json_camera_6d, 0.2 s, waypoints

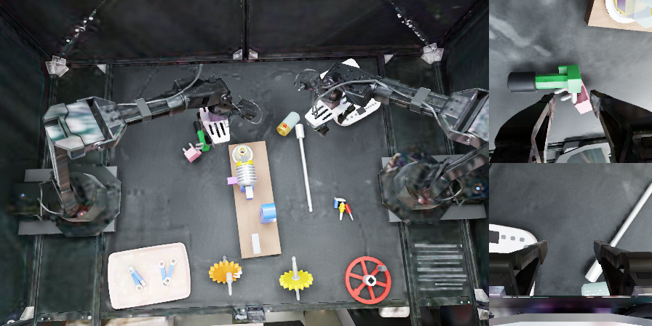R 241 -98 1008, 16 45 88, -78 60 -16, 55. L -103 -76 1027, -21 44 87, 31 88 -36, 35. Camera 1053, 0 -23 -97
{"right": {"position": [0.241, -0.098, 1.008], "rotation": [0.598, 0.664, -0.448, -0.784, 0.600, -0.157], "gripper": 0.055}, "left": {"position": [-0.103, -0.076, 1.027], "rotation": [0.926, -0.195, 0.322, 0.312, 0.878, -0.364], "gripper": 0.035}}

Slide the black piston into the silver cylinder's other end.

{"right": {"position": [0.241, -0.098, 1.008], "rotation": [0.598, 0.665, -0.447, -0.785, 0.600, -0.158], "gripper": 0.055}, "left": {"position": [-0.107, -0.068, 1.039], "rotation": [0.926, -0.184, 0.330, 0.305, 0.878, -0.368], "gripper": 0.034}}
